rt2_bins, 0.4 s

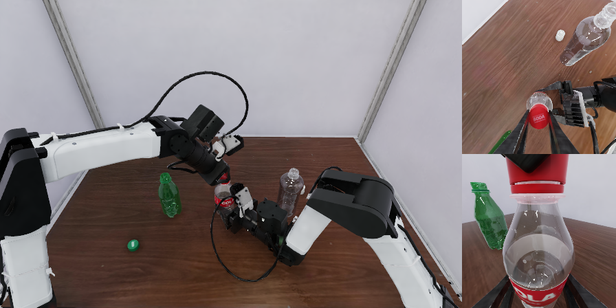R 327 23 50, 71 70 -10, 70 -71 0, 60. L 328 27 161, 34 -46 -82, -80 -59 0, 29. Camera -161 4 645, 77 0 -64, 1 -100 0

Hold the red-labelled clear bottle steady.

0 128 127 130 129 127 128 0 126 130 141 123 123 131 118
